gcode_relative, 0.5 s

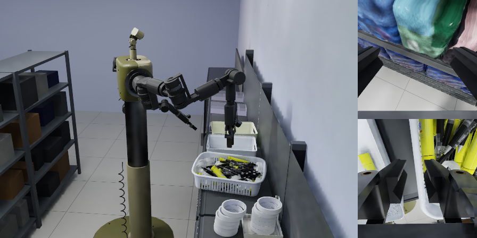R 409 -669 138, 3 -5 -100, -62 -78 2, 21. L 596 413 -206, 73 1 -69, 1 -100 0, 78. Base. Camera -288 -2133 849, 27 90 -34, 96 -28 0

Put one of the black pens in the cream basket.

T1 G91 G1 X-60.0 Y-119.1 Z15.2 A7.4 B-10.6 C-16.2 S23.6
T2 G91 G1 X0.0 Y-0.3 Z0.1
M100 (base) 0.0 0.0 -0.1
